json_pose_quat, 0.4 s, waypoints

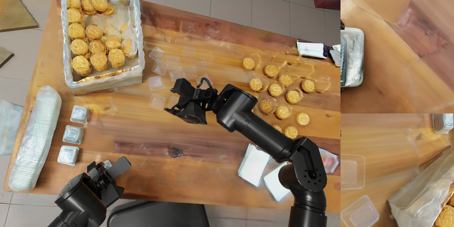R 639 -199 105, 40 48 -78, 77 -64 0, 78. L 460 132 18, 15 -18 -97, -95 -30 -9, 65. Camera 481 37 948, 12 -25 -96, -37 -91 19
{"right": {"position": [0.639, -0.199, 0.105], "rotation": [0.141, -0.855, -0.399, -0.300], "gripper": 0.078}, "left": {"position": [0.460, 0.132, 0.018], "rotation": [0.027, 0.797, -0.593, 0.112], "gripper": 0.065}}

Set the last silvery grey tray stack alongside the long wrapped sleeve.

{"right": {"position": [0.638, -0.199, 0.104], "rotation": [0.141, -0.855, -0.399, -0.301], "gripper": 0.079}, "left": {"position": [0.467, 0.157, 0.094], "gripper": 0.063}}
